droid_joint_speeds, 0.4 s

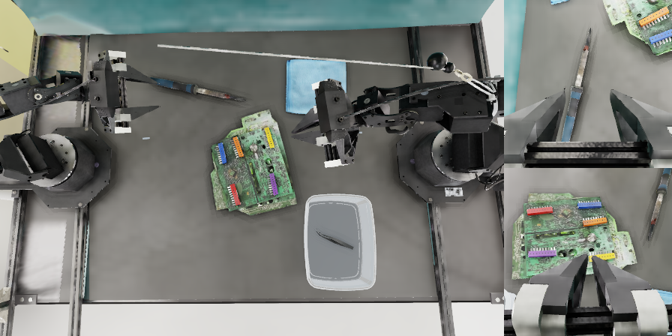R joints -6 -23 46 17 20 -31, 23 -93 205, -2 75 -66, 98 13 13, 0. L joints 35 -41 62 -33 24 70, 120 202 182, 23 -74 -64, -94 1 -35, 43. Camera -158 -16 813, 19 2 -98, -1 -100 -2

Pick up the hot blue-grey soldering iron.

[-0.15, 0.70, -0.55, 0.21, 0.53, -0.41, 1.00, 1.10, 1.29, -0.47, -0.76, 0.92, 1.72, 0.33]
